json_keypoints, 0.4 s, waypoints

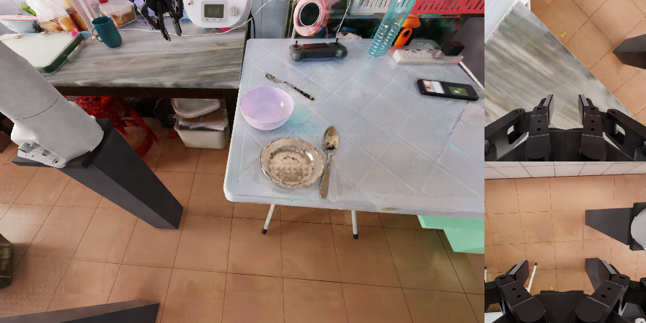R 321 -252 299, -5 1 -100, -100 4 5, 85. L 241 583 158, 6 5 -100, -71 -70 -8, 32. Camera 521 -70 441, -7 54 -84, 100 7 -3
{"right": {"points": [327.5, -253.8, 418.5, 373.8, -254.3, 296.0, 269.1, -249.9, 301.4]}, "left": {"points": [233.6, 576.8, 277.6, 222.8, 564.5, 155.9, 259.6, 600.9, 160.0]}}

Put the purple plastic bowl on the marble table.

{"left": {"points": [345.7, 442.6, 276.0, 340.2, 435.2, 153.6, 371.5, 475.8, 160.7]}}
